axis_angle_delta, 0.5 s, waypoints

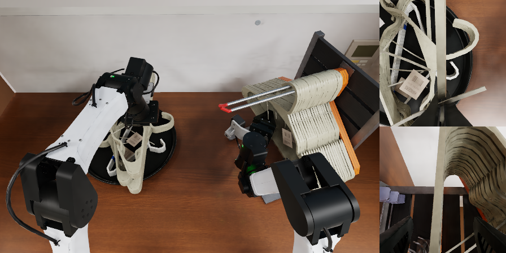R 484 -243 161, 87 -49 -1, 1 0 100, 65. L 467 142 179, 36 -3 -93, -2 -100 3, 4. Camera -7 -7 779, 60 2 -80, 1 -100 -1

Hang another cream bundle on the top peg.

right position: -7.7 4.9 1.9; rotation: 0.86 -0.45 0.23 7.3; gripper: 6.6
left position: -4.9 2.0 2.6; rotation: 0.18 -0.44 -0.88 56.4; gripper: 0.0
